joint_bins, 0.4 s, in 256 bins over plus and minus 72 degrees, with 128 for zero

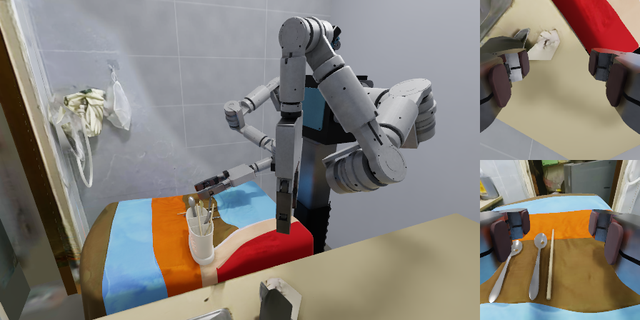R joints -31 104 -29 -90 -6 109 123, 592 -111 90, 96 -1 -27, -5 -99 -14, 101. L joints -151 -66 117 -106 -76 142 -23, 441 441 259, -7 -4 -100, -66 -75 7, 102. Camera 759 927 631, -32 -88 -34, -94 34 0

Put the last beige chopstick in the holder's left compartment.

123 121 111 123 116 126 120 254 128 128 128 128 128 128 128 253
